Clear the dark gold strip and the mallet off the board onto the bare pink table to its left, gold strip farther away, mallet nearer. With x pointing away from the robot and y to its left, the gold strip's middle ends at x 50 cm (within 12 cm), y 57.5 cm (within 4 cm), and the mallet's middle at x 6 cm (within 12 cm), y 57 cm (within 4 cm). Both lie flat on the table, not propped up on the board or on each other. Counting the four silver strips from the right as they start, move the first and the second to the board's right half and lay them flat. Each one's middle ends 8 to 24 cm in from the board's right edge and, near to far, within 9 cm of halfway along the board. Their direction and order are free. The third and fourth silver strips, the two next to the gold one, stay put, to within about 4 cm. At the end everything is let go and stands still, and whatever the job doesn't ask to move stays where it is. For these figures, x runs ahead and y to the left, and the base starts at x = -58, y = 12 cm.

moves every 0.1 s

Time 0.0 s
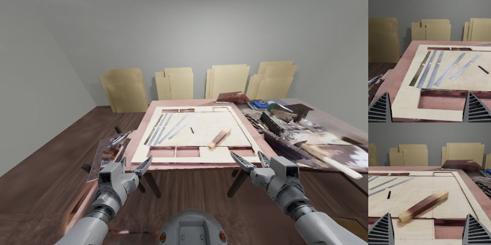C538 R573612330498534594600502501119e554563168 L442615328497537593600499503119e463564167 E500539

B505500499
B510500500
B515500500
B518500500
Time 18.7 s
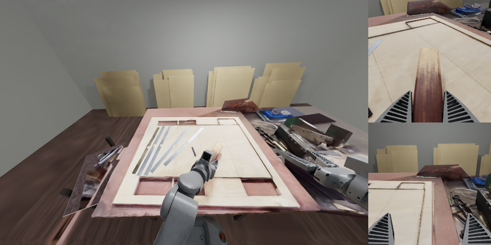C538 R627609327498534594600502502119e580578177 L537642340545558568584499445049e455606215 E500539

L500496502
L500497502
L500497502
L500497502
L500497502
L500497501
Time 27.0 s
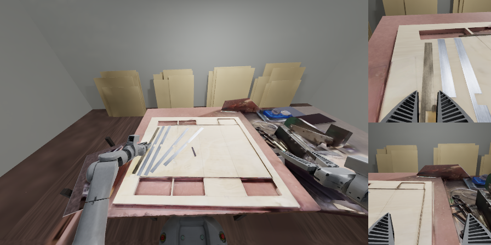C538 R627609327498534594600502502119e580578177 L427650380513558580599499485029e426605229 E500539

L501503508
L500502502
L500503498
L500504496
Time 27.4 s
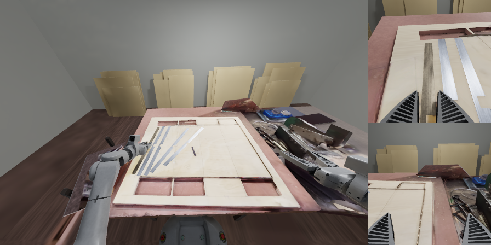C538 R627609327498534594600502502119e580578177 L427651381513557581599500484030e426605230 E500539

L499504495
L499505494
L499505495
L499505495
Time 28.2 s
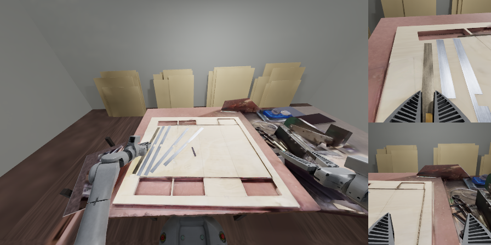C538 R627609327498534594600502502119e580578177 L427651380513556581599500484018e426605228 E500539

L497501497
L497497497
L498490497499500500507
L498484499
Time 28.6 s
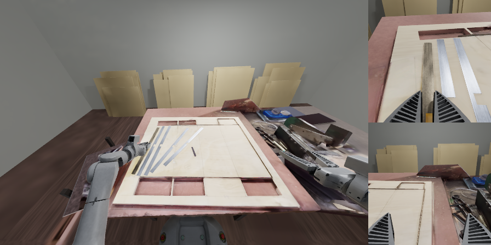C538 R627609327498534594600502502119e580578177 L427649379513558581599500484018e426605228 E500539

L499484500
L499487500
L499493500
L499497501
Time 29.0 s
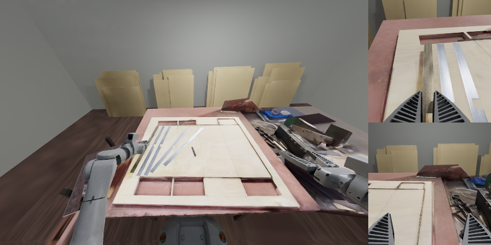C538 R627609327498534594600502502119e580578177 L427645379513558581599500484018e425604229 E500539

L500498500
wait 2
L497498505
L494498509500499500500
L488496520500498500500
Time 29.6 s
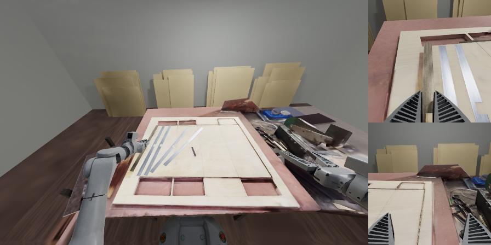C538 R627609327498534594600502502119e580578177 L425645382513558581599500485018e424604233 E500539

L482495528500497500500
L476493538500496500500
L473493543500496500500
L471494546501496500500
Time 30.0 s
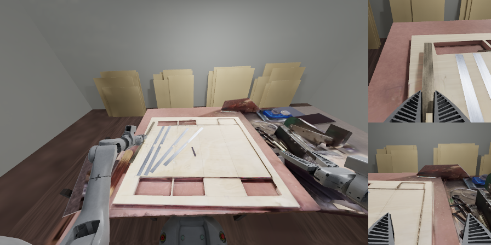C538 R627609327498534594600502502119e580578177 L416644396509558581599499490018e421602247 E500539

L471495548501495500500
L471496549501495501500
L472497549502496501500
L473500548502496500500
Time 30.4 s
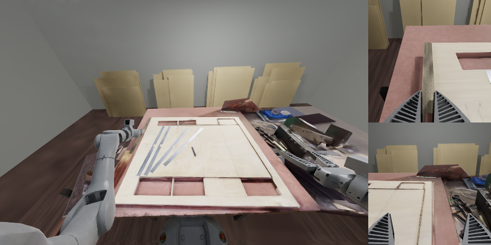C538 R627609327498534594600502502119e580578177 L403645414503558581600499496018e419597264 E500539

L473502547501496500500
L477502543501497500500
L480501539501497501500
L485504528
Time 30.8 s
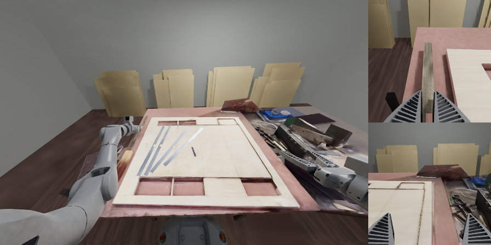C538 R627609327498534594600502502119e580578177 L394649429499558581600499501018e417589278 E500539

L491505519
L495509509
L498510504
L500510502
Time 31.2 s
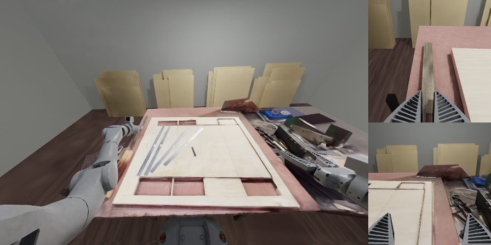C538 R627609327498534594600502502119e580578177 L392653432499558581600499501018e416585282 E500539

L500509502
L501506502
L501503502
L501501501501500500514
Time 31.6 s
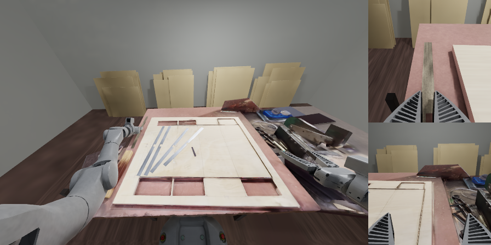C538 R627609327498534594600502502119e580578177 L392655432499558582600500501020e416585283 E500539

L501500501501500500513
L501500500500500500507
L500501500
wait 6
L500497500
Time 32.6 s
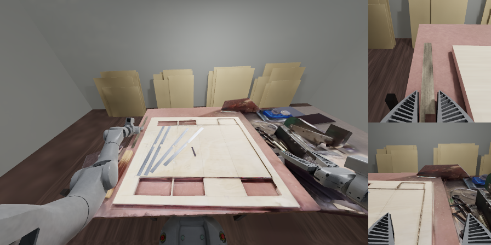C538 R627609327498534594600502502119e580578177 L392655432499558582600500501029e416585283 E500539

L500495500
L500490500
L501487499
L506485494
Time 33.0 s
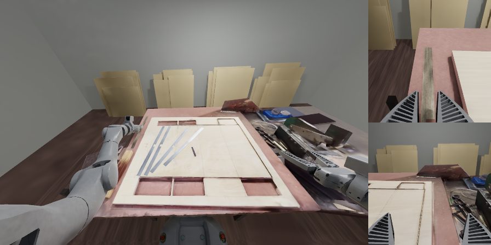C538 R627609327498534594600502502119e580578177 L392650432499557582600500502029e416586281 E500539

L510486489500502500500
L520490477500505500500
L527491468499506500500
L536493459499508500500
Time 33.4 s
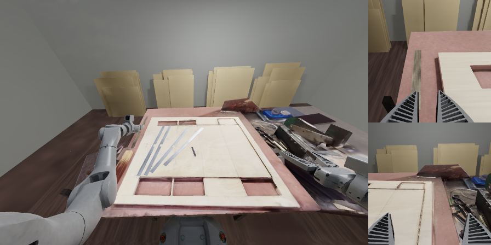C538 R627609327498534594600502502119e580578177 L401644424504557582600500495029e417592272 E500539

L542493454499509499500
L545495450499510499500
L546496449499510500500
L546498449499510500500
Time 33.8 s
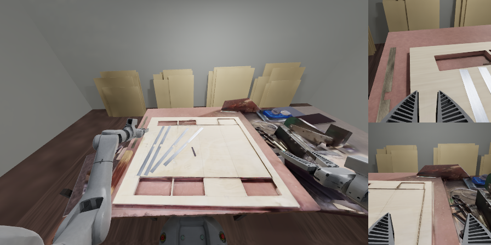C538 R627609327498534594600502502119e580578177 L418640406515557581598501482029e418599255 E500539

L546499449499510499500
L546502448499510499500
L546504448499510500500
L546506448499510500500
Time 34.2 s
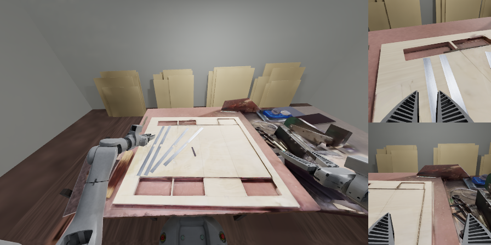C538 R627609327498534594600502502119e580578177 L436639387525557578595501469029e418602239 E500539

L546506449499510499500
L546506450499510499500
L546504451499510499500
L540503456499509499500
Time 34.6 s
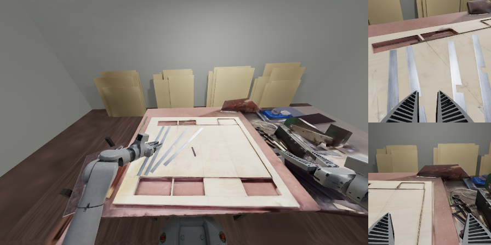C538 R627609327498534594600502502119e580578177 L454641368536558574590500457029e420601224 E500539

L535503462500508500500
L526502473500506500500
L517502481500504500500
L508500491
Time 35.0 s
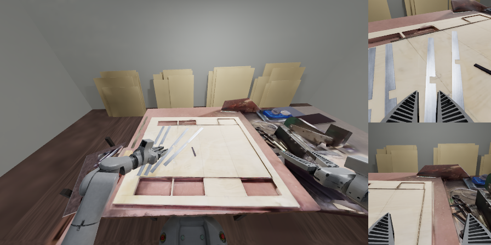C538 R627609327498534594600502502119e580578177 L463642359541558571587500451029e420600217 E500539

L504499496
L502498499
L502499499
hold
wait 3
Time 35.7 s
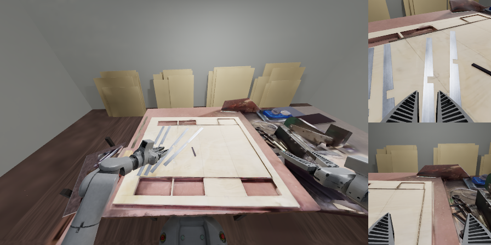C538 R627609327498534594600502502119e580578177 L463641358541557571587500450029e420600216 E500539

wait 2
L502503504
L504505507
L507510515
L509513520
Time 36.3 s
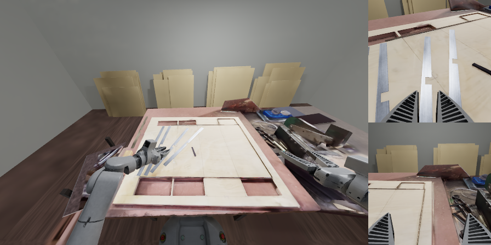C538 R627609327498534594600502502119e580578177 L467645361542558570586500449029e421601219 E500539

L511513524
L511511525
L508508521
L505506516
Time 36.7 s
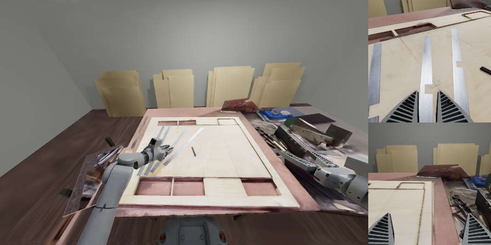C538 R627609327498534594600502502119e580578177 L471650369542558570586500449029e423603227 E500539

L502505508
L499503502
L497504499
L496505497
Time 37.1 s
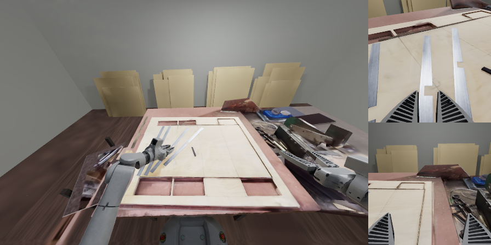C538 R627609327498534594600502502119e580578177 L471651370542557571586500449029e423604227 E500539

L495505497
L495505497
L495505498
L496506498
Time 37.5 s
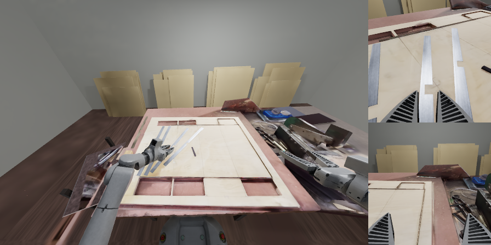C538 R627609327498534594600502502119e580578177 L471651370542557571586501449029e423603226 E500539

L496506498499499500485
L496506498498499500485
L495505499498499500493
L494505499
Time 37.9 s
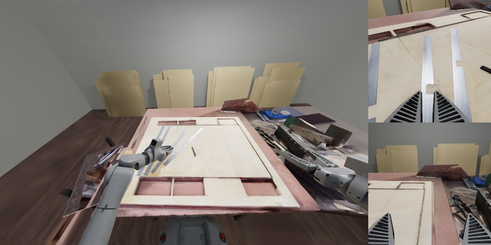C538 R627609327498534594600502502119e580578177 L471651369542557571586500449018e423603226 E500539

L495501499
L495497499
L496490499499499500507
L497484501
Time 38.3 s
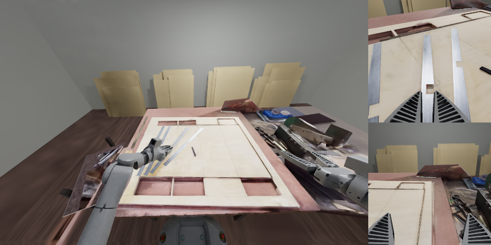C538 R627609327498534594600502502119e580578177 L470649369542557570586500449018e423603226 E500539

L498486501
L498489501
L497494501
L497497502
